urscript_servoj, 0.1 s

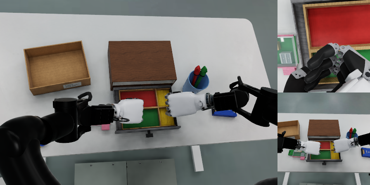R joints 80 -24 -25 66 -131 -30 27, 388 -89 43, -13 -1 -99, -8 100 0, 5, tips -44 128 181, -48 159 200, -49 123 148, -68 130 138, -87 137 128. L joints -78 25 30 -79 130 26 -7, 365 86 36, 1 -1 -100, 1 -100 1, 0, tips 37 122 188, 39 159 197, 43 125 148, 65 130 140, 85 134 133. Camera 136 203 911, 34 -17 -92, -4 -99 17
servoj([1.3914, -0.4260, -0.4402, 1.1436, -2.2876, -0.5295, 0.4784]) # right
rq_move(241) # right
set_thumb([-0.044, 0.128, 0.181]) # right
set_index([-0.048, 0.159, 0.200]) # right
set_middle([-0.049, 0.123, 0.148]) # right
set_ring([-0.068, 0.130, 0.138]) # right
set_little([-0.087, 0.137, 0.128]) # right
servoj([-1.3559, 0.4433, 0.5262, -1.3702, 2.2727, 0.4455, -0.1249]) # left
rq_move(255) # left
set_thumb([0.037, 0.122, 0.188]) # left
set_index([0.039, 0.159, 0.197]) # left
set_middle([0.043, 0.125, 0.148]) # left
set_ring([0.065, 0.130, 0.140]) # left
set_little([0.085, 0.134, 0.133]) # left

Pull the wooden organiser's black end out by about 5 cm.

servoj([1.4038, -0.4196, -0.4702, 1.1420, -2.2675, -0.5429, 0.4666]) # right
rq_move(255) # right
set_thumb([-0.044, 0.127, 0.181]) # right
servoj([-1.3504, 0.4522, 0.5342, -1.3701, 2.2761, 0.4509, -0.1322]) # left
